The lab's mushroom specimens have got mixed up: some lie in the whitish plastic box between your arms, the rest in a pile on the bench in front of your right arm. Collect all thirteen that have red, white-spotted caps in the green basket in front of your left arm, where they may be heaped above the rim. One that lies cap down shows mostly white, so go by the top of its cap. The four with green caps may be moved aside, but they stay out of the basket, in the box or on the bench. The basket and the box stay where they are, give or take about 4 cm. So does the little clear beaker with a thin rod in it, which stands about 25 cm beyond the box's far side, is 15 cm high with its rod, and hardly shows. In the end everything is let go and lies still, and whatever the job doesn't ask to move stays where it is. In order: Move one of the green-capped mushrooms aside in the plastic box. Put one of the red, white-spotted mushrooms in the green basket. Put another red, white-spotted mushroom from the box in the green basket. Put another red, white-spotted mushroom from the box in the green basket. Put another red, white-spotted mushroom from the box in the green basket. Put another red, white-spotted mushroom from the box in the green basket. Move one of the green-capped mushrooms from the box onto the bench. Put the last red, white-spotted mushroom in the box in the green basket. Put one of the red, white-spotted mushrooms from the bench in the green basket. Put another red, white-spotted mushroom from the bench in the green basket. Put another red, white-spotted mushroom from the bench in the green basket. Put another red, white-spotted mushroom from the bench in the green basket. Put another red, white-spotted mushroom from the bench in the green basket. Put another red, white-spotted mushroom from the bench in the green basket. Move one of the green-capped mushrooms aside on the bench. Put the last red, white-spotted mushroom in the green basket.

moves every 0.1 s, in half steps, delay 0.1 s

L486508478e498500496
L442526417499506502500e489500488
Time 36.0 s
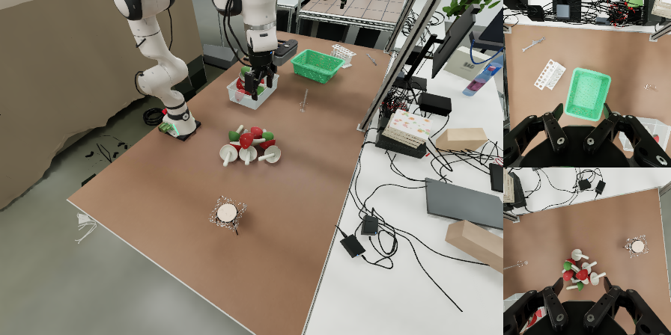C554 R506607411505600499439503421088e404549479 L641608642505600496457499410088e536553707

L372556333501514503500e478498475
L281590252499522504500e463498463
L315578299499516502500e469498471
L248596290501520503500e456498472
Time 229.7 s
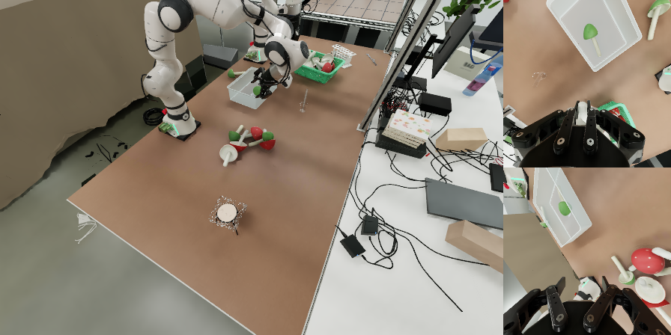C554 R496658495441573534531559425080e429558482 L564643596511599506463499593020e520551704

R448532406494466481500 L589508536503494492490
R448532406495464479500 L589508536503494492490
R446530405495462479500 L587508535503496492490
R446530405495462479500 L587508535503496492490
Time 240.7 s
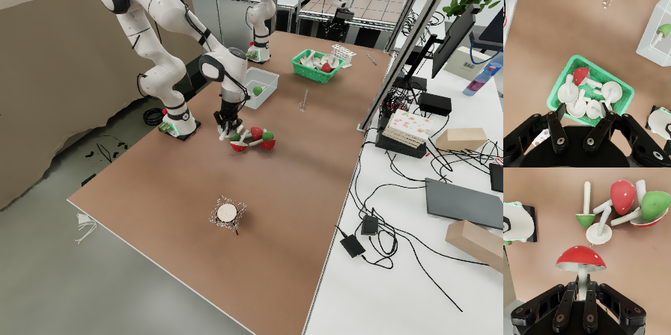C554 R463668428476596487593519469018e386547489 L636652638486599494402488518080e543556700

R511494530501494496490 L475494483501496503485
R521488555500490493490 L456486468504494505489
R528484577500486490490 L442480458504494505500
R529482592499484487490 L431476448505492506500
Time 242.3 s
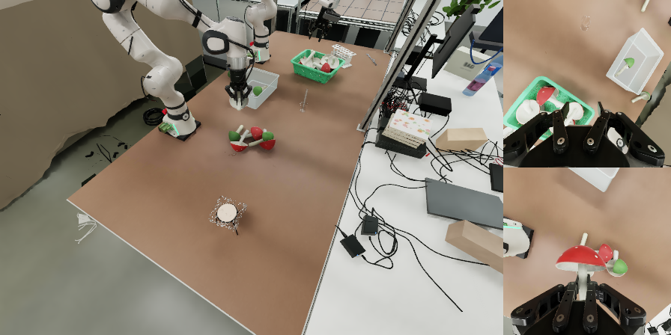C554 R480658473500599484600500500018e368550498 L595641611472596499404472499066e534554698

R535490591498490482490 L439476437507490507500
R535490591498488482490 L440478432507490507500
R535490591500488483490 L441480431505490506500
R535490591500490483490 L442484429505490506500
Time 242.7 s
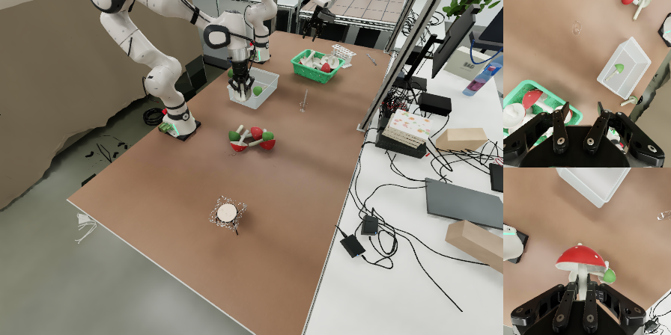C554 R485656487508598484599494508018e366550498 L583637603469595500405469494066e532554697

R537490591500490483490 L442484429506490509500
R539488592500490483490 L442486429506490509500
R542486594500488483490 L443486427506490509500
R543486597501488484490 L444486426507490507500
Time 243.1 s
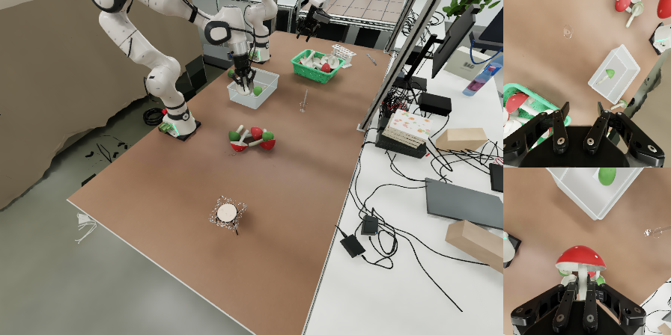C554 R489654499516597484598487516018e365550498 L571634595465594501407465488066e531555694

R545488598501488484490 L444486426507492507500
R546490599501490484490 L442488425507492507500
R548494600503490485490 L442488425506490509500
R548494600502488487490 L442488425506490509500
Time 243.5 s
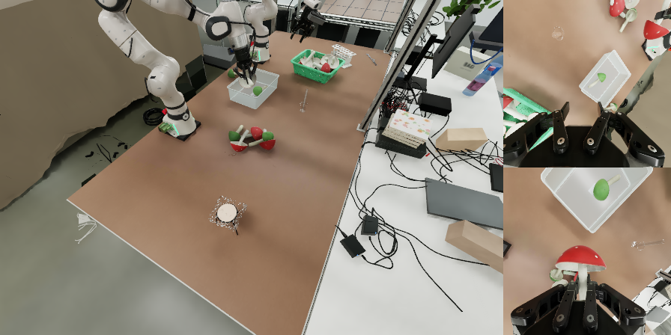C554 R493651512524596485595480524018e366550498 L560632587461592502409462483066e531556690

R550496601502488487490 L442488425506490509500
R550494601502488487490 L442488425506490509500
R551494600500488486490 L441490423507490507500
R551496600500488486490 L441490423507490507500
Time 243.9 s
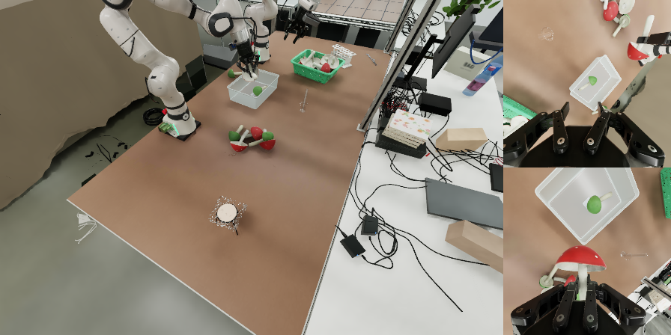C554 R498649526530594487591475532018e370549499 L549629578457590503412459477066e530558685

R551496600500486486490 L439490422506490509500
R551496603500486486490 L440490421506490509500
R551496603500486486490 L442490422506490509500
R551496603503486485490 L442492422504492508500
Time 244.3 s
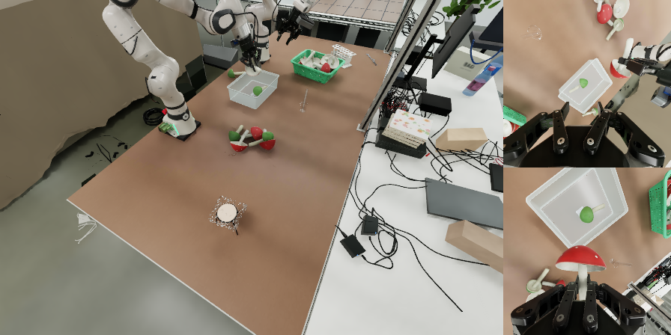C554 R503648539537592489587470540018e375549501 L538627570453588503415456471066e530561680

R551498603503486485490 L442492422504492508500
R551498603503488485490 L451494430504492508500
R549498599502488487490 L464496439504494508500
R542500577502492489490 L482498452503496507500
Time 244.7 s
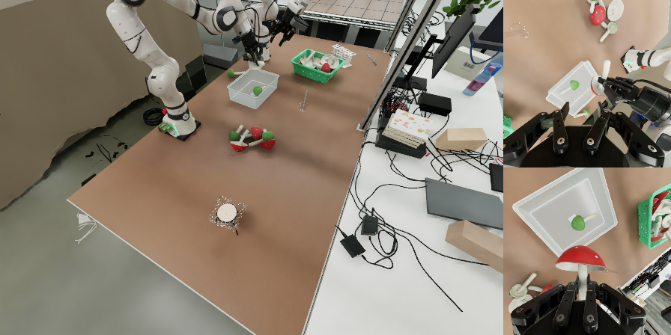C554 R508646553544589492581465547018e381548502 L527626563450587504418454467066e529564675

R542500567504494491490 L499500463
R538500557504494491490 L507502471
R537500556506494492490 L510502478
R533502551506494492490 L509502480
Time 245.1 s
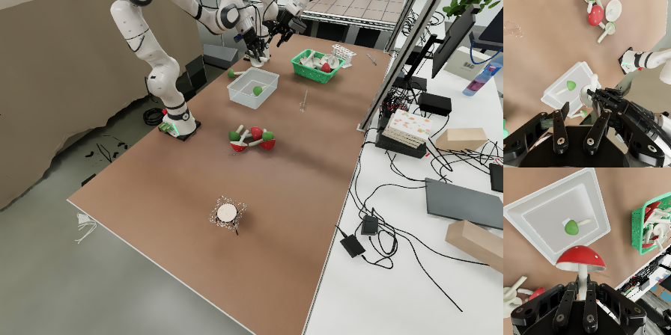C554 R511645560547588493578462550018e387548503 L526625560449586504418454466066e530566672

R528502544504496493490 L511502481
R525502538504498493490 L511502481
R524502536504498493490 L510502482
R522502535504498493490 L506502487
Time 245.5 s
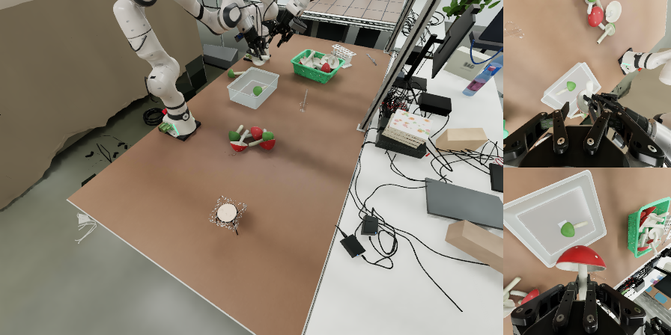C554 R513645564549587495576461552018e390548503 L527626559449586504419453466066e530567671

R522502535506498495490 L503500492
R521502536506498495490
R520502531506498495490
R516502526505500496490 L498498503
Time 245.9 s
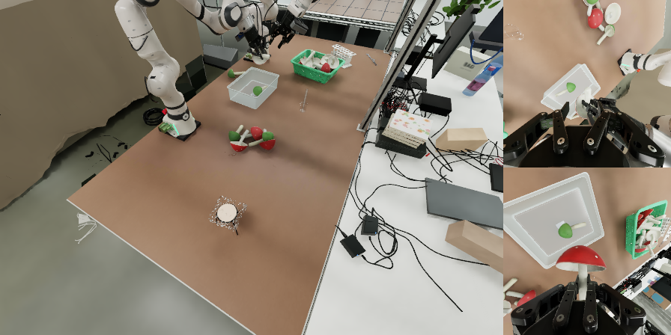C554 R514645566550587495574460554018e391548503 L527626558448585504419452466066e531568670

R515504520505500496490
R515504517505502496490 L499500504
R513504516505502496490 L499500504
R513504516505502496490 L499500504
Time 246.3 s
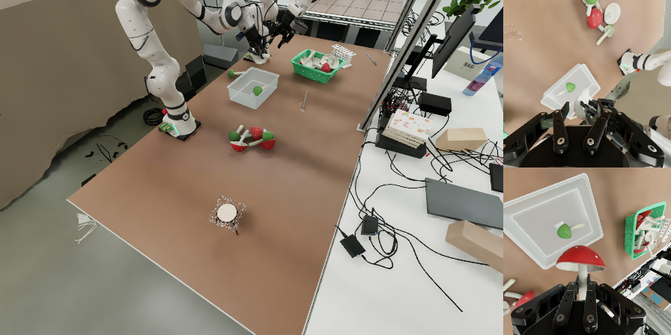C554 R514645567550586496574460553018e393548503 L527626558448585504419452466066e531568670

R510504514 L499500504
R508504510 L499500504
R504502505 L499500504
L499500504
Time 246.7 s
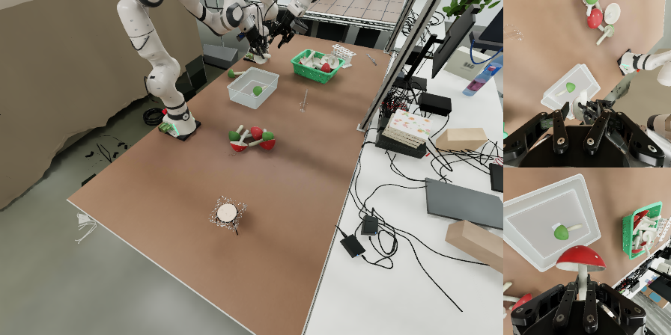C554 R516646569551586497574458552018e394548503 L527626558448585504419452466066e531568670

L499500504
L499500504
L499500504
L499500504
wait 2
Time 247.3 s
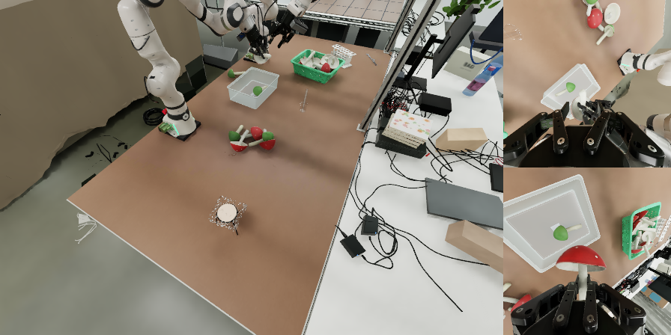C554 R516646569551586497574458552018e395548503 L527625558448585504419452466066e531568670

hold
hold
hold
hold
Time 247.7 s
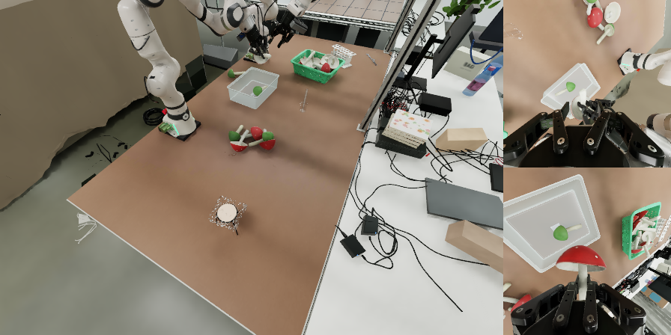C554 R516646569551586497574458552018e395548503 L527625558448585504419452466066e531568670

R501498498 L496512499500498500487
R501500498 L490524500500498500487
L481544499500498500490
L475560495
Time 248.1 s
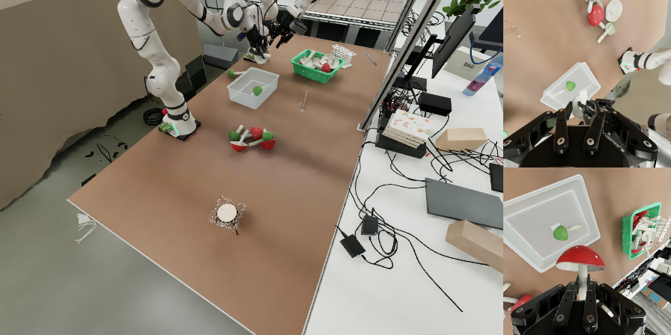C554 R516646569551586497574458552018e395548503 L526628559448585505419453465052e531567671

L471562493
L471560493
L472552495
L473546494
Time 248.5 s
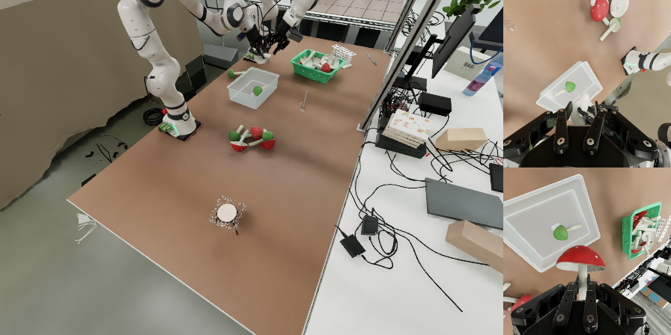C554 R516646569551586497574458552018e395548503 L522637559448585506420454463052e529567671

L475540495
L476536493493500500500
L483524493493502500460
L488512492493502500460
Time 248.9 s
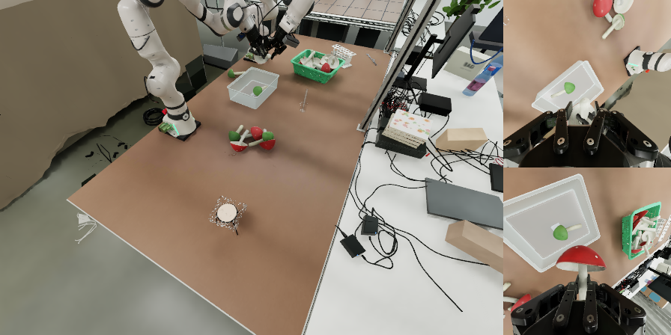C554 R516645569551586497574458552018e395548503 L519643560448585506420454462049e528566671

L494504491492502502460
L498500489492502502461
L498498489492502502471
L502502489493502500480
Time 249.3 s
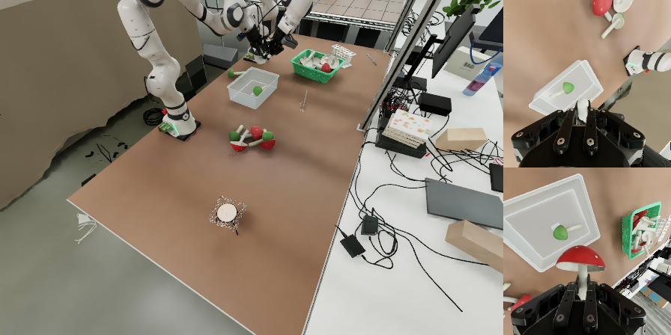C554 R516645569551586497574458552018e395548503 L518643560448585506420454462021e528566672

R500502500502500501531 L502502489493502500480
R499502502502500501531 L501504491496502499480
R498502503502500501530 L502502494
R498502503502500501521
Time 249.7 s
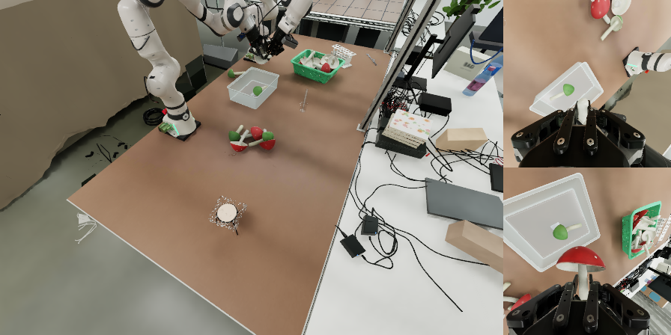C554 R516645569551586497574458552036e395548503 L518644559449586504419453464021e527566672

R485478504502500501512
R472456505
R453440487502504504531 L510498507502496501490
R439432466501508506531 L522498515503492502490
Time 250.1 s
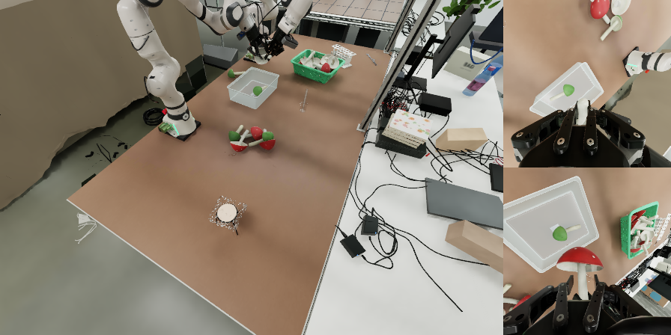C554 R515642570551586499575456550052e391548503 L518644559448586504419453464021e528565672

R446446458499506504528 L523498516504492501490
R452476436501510506519 L542498531506486502490
R456506419503516509510 L555496544509480501490
R459526404505520513500 L568496556512476501490
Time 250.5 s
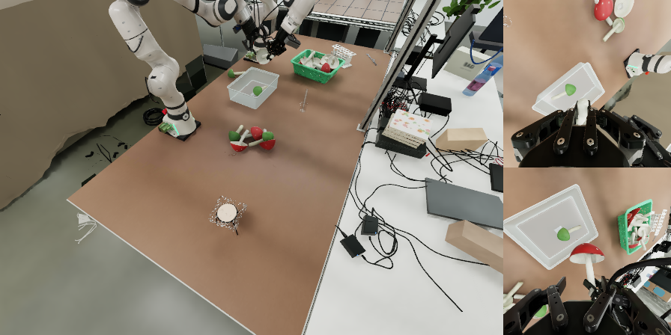C554 R509636564549587497579456543080e381548503 L523644561448585503421453460021e529564674

R460532398507520514500 L574494562513472502490
R459532400509520516500 L573492567516470501490
R457530403509520516500 L569492569518468502490
R456530405509522516500 L567492569518468502490
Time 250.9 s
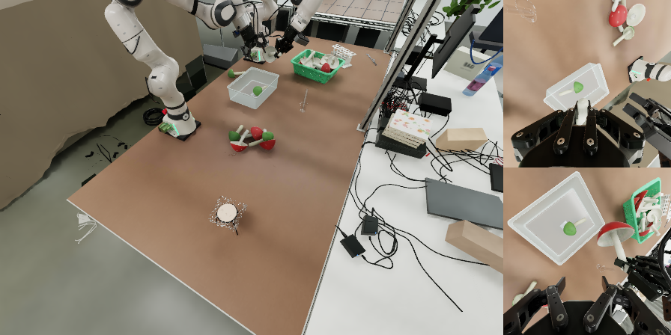C554 R506641549543590495587460529080e376548501 L536644569448585500427455449021e530562679

R456528408509520516500 L565492568517468504490
R455530409512520515500 L564492570517470504490
R457530410512520515500 L564492570518470505490
R456532412512520515500 L564492570518470505490
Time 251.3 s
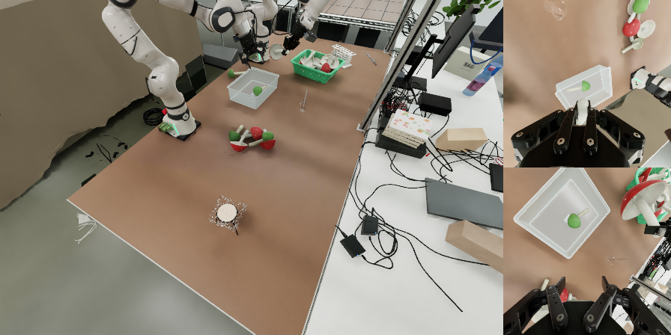C554 R503645535537593494592464515080e372549499 L548645577448585497435458437021e532559684

R455532414510518514500 L562490569518470505490
R456532415510516514500 L563490567518470505490
R457532413510516514500 L563490567518470505490
R459532411511516512500 L563492567519470503490
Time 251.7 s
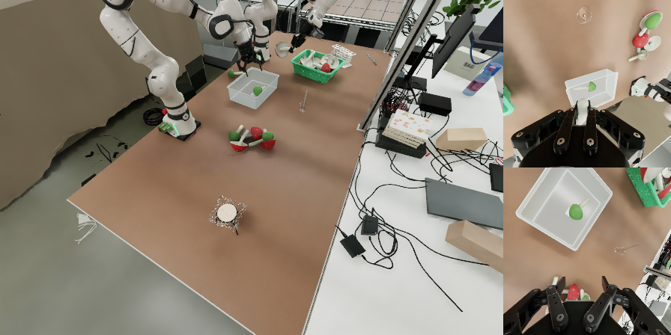C554 R499650522531595495595469502080e370549498 L560645585447585494445460426021e534558688

R460532410511516512500 L563494567519472503490
R460534410511516512500 L565494568519472503490
R461534411511518512500 L567494569521472505490
R463534412513520513500 L567496569521472505490
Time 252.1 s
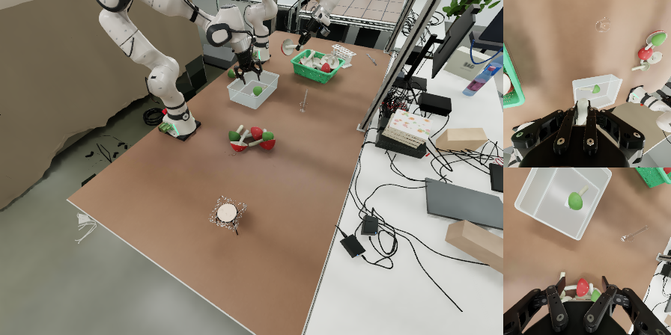C554 R495655508526597496596474489080e368549496 L571645593447584491456463418021e536557690

R462534414514522515500 L568496570522472503490
R464534415516522516500 L568498570521472502490
R464536415516522516500 L568498570521472502490
R466538419516522516500 L568498570522474503490
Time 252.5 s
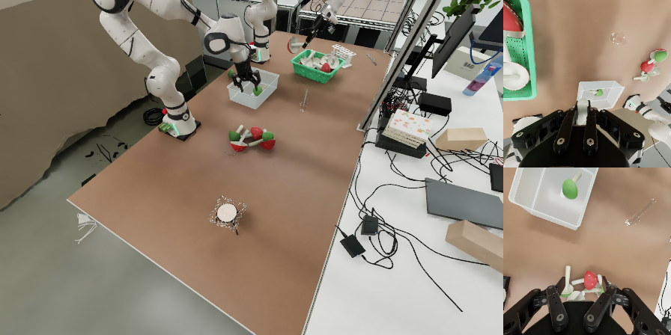C554 R491660495519598499594481473080e369549495 L583646601447584488469467411021e538557692

R467540420516522516500 L567498569522474503490
R469544421515520517500 L568500568522474503490
R472544420516520516500 L572502566522474503490
R472546420516520516500 L573504564522474503490
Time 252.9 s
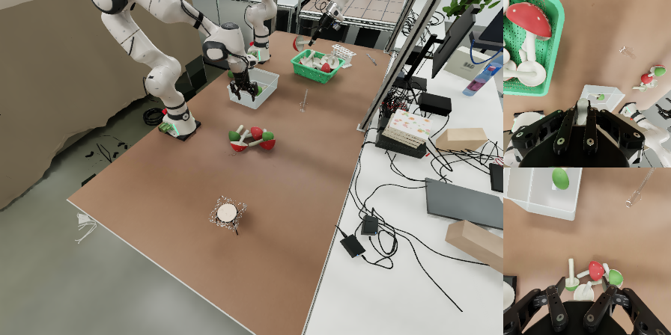C554 R487665481514599502590488459080e372549494 L594646610448584485481472406021e540557694

R474546422516520516500 L575506563524474504490
R474544422516520516500 L577506562524474504490
R476544421518520517500 L580506560524474504490
R479542420519520515500 L582506558524474504490
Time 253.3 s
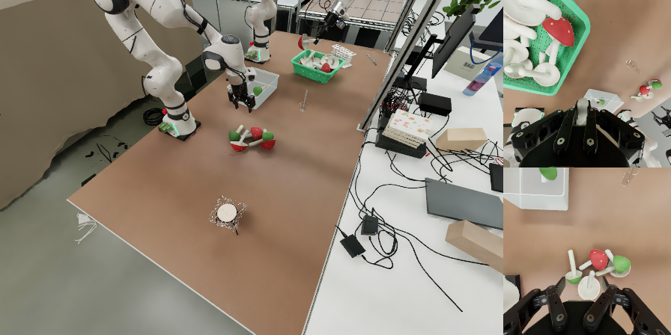C554 R483672469508599506584496446080e377548492 L604648619449584482495477403021e543558695

R482540420517518514500 L583506556524474504490
R483540421517518514500 L583506556525474505490
R483542421517518514500 L583506556525474505490
R488536432515516513500 L584508557525476505490
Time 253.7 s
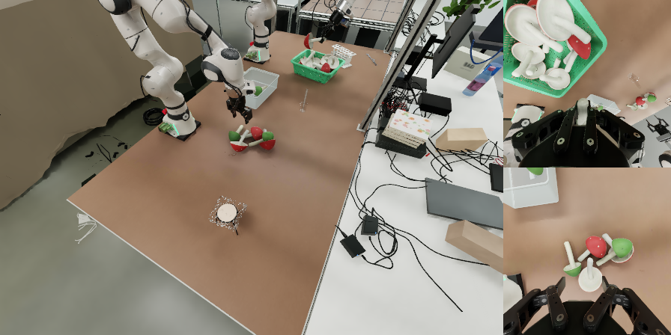C554 R479677456504599511576504436080e385547489 L616650627451585480508482402021e547560695

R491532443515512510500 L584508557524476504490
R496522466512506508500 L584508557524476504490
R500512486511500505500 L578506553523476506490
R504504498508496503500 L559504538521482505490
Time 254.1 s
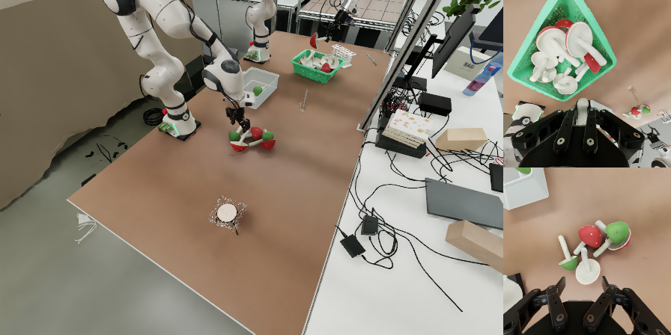C554 R478681448501599514571509430080e391547486 L627652636453586479520488403021e552563694

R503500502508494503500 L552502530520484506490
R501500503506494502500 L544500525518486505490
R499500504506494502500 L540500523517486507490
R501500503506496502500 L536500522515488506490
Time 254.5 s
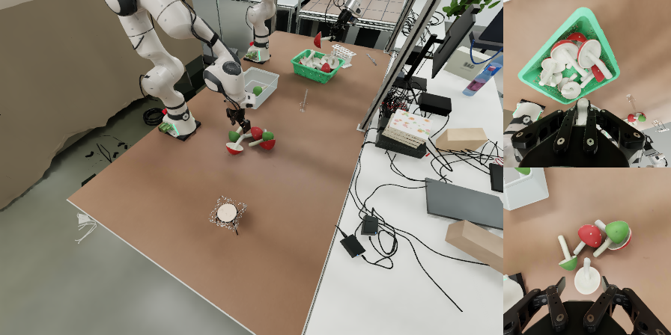C554 R478681449500599516572511431080e392547485 L634653640454586480527492404021e556565693

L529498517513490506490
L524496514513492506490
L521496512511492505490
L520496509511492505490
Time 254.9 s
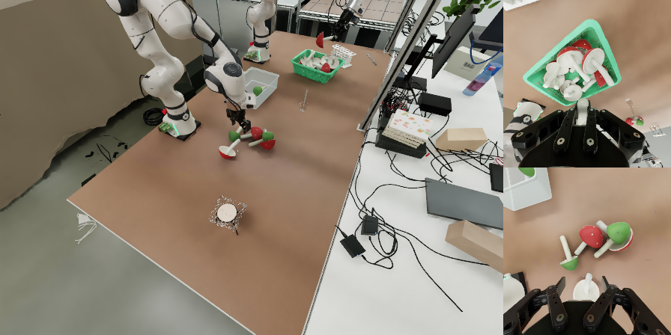C554 R478681448499598518572513432080e393547485 L638653643454587480531494405021e559567692

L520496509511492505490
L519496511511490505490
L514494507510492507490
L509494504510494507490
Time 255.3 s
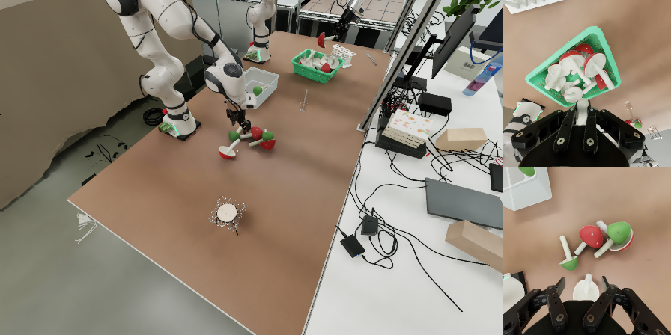C554 R478681448499598518572513432080e393547485 L640654645455587480533495406021e560568692

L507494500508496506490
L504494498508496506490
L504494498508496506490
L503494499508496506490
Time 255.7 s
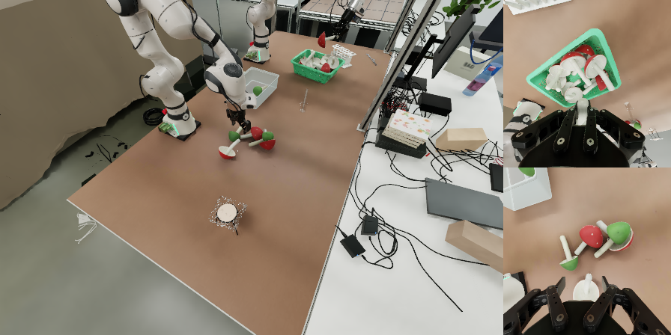C554 R478681448499598518572513432080e393547485 L640654645454587480534497406021e560568692

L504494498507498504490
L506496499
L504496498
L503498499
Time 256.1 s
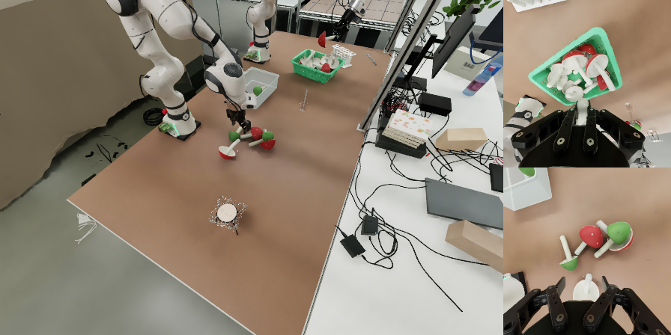C554 R478681449499598518572513432080e393547485 L641653645453586482535500406021e562570691

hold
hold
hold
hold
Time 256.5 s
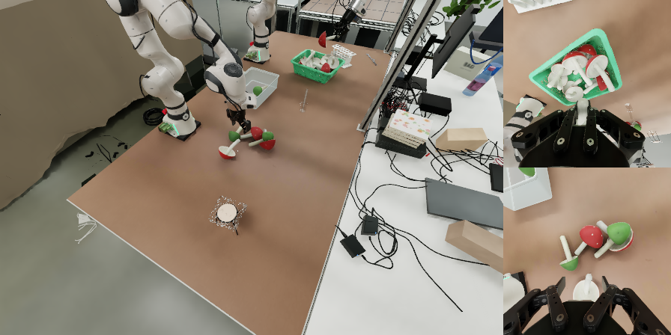C554 R478681449499598518572513432080e393547484 L641653645453587483535500406021e561569690

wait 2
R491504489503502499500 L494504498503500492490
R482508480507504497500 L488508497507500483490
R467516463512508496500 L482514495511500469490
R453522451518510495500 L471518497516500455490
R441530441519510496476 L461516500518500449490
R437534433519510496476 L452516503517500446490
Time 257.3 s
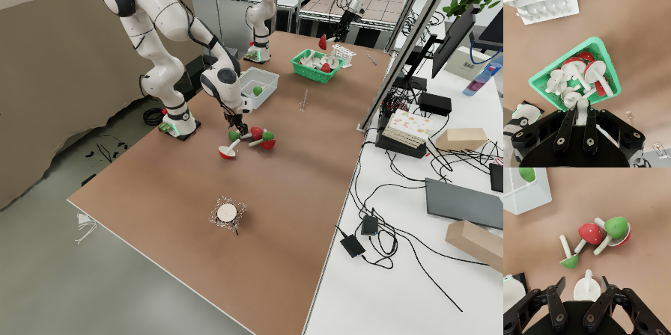C554 R473683443503597525568516429077e393547482 L642656642468594490535502406021e554565691

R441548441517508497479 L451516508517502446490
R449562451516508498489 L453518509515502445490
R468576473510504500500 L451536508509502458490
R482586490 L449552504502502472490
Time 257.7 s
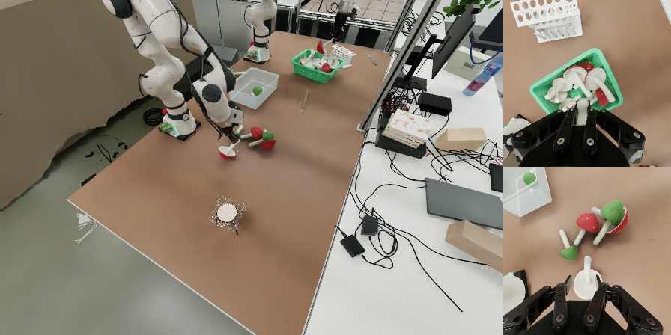C554 R466688437507594533564521426056e396548479 L638658642493600500536503407021e542557696

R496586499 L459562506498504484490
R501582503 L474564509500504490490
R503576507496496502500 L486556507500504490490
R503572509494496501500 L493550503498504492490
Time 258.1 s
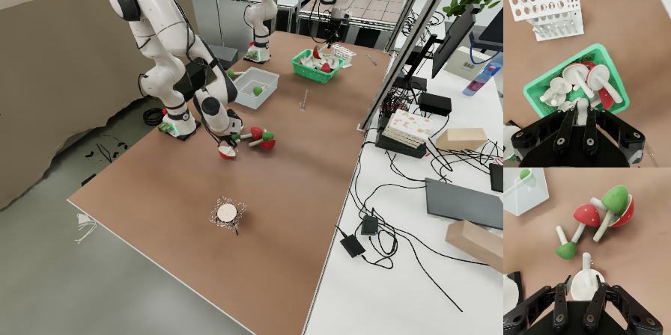C554 R465698438507593535563523426056e404550475 L634667643496600500537502407021e539555699

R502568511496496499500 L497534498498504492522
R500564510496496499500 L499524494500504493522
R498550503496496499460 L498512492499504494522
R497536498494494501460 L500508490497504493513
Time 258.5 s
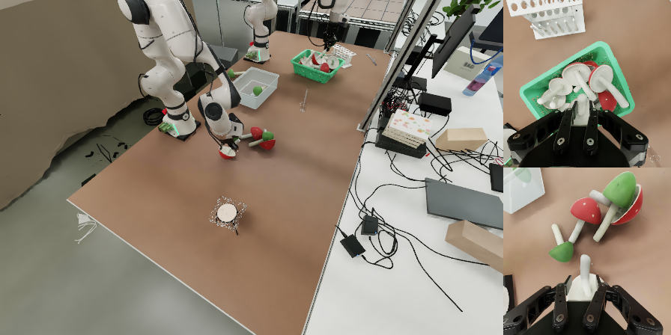C554 R466705440507593536563523426053e410552474 L633670644497600501537502407038e539556698

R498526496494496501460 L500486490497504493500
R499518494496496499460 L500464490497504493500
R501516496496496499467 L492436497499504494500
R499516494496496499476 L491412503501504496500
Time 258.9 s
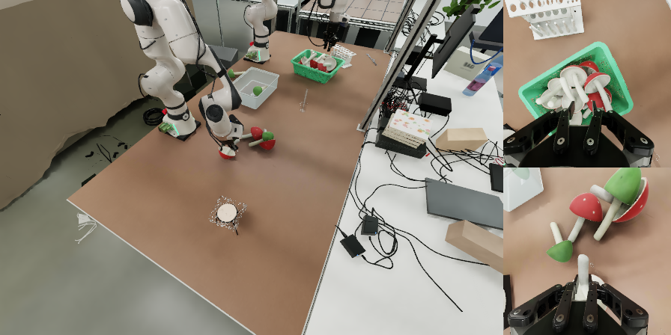C554 R466706440507593535564523427019e412552473 L634668643499600499536500407043e538555700

R499492494496496499482 L473408523492512497538
R496466495497498501482 L456412536484520499538
R496436495497498501482 L440424553477528501535
R495408497 L425436568472534503525
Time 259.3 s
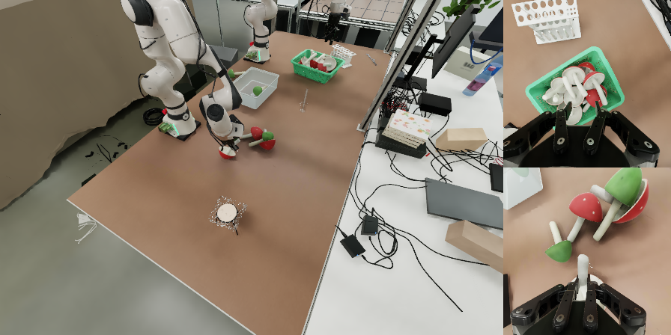C554 R467705440506594533566521428018e409552474 L632656644500600494532494405064e533552709

R493386503 L427452561474530502516
R488374507 L433464549479526503507
R484378509 L441474533482522502500
R483384515503506502490 L456486518489518502500
